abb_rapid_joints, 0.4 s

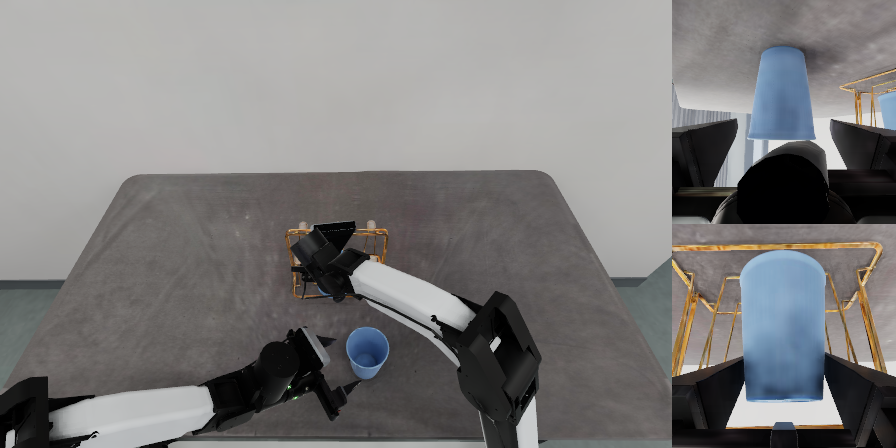R joints 45 115 91 -33 29 37, 405 0 121, 67 2 -74, 0 100 2, 64. L joints -60 76 27 20 -1 1, 194 -20 98, 44 -74 -50, 86 52 -1, 88. Camera -49 -24 788, 65 2 -76, 1 -100 -2
T_ROB_R: MoveAbsJ [45.4,115.0,91.1,-33.4,28.5,37.4], vmax, fine, tool0;
T_ROB_R: g_MoveTo 64.2;
T_ROB_L: MoveAbsJ [-59.7,76.3,27.3,20.2,-0.8,0.6], vmax, fine, tool0;
T_ROB_L: g_MoveTo 88.2;

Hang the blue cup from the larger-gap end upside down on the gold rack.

T_ROB_R: MoveAbsJ [45.5,115.2,91.2,-33.8,28.9,37.4], vmax, fine, tool0;
T_ROB_R: g_MoveTo 77.8;
